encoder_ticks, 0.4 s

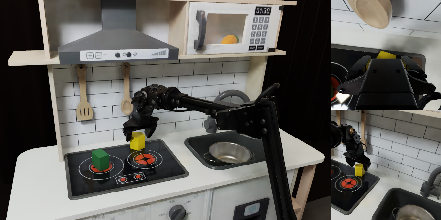R joints 16 22 -15 -7 56 14, 446 110 46, 47 2 -88, 7 -100 1, 49. Camera -199 332 394, 84 -39 -37, -41 -91 4
2229,2294,1877,1969,2685,2212,49

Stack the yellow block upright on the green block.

2229,2308,1896,1967,2657,2219,9
